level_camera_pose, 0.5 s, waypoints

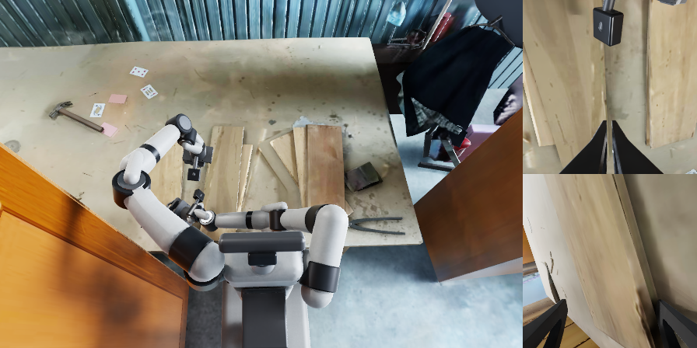R -379 1247 482, -72 59 38, 51 81 -29, 75. L -251 1061 593, -13 99 1, -99 -13 6, 4. Camera 1292, -1 89 46, 100 2 0
R405812371428559538551581471075 L437765398487599501401487506004

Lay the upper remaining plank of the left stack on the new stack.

R402810371429559539551581471076
